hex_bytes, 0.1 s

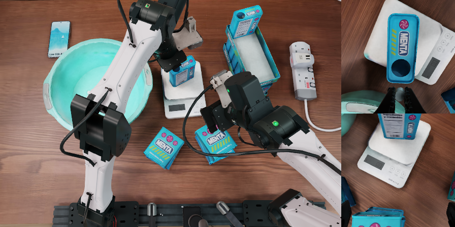R 113 723 256, -32 81 49, 84 1 54, 88. L -8 731 382, 17 98 8, 52 -1 -86, 8. Camera 903, -2 95 30, 100 2 0

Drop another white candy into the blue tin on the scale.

8008008008008008000007F48058287F47F17FCFFF
